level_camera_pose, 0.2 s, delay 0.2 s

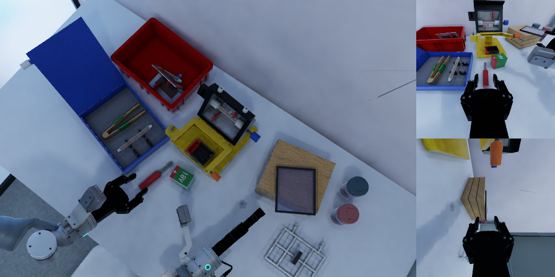R 120 944 88, 77 7 64, 5 -100 4, 44. L -183 974 169, 72 34 61, 65 0 -76, 43. Camera 1030, 0 96 29, 100 0 0
R530736272577507564505400504044 L454744292572534561565500424043

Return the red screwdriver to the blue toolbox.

R530736272577507563505400504045 L454744291572534561565500424044
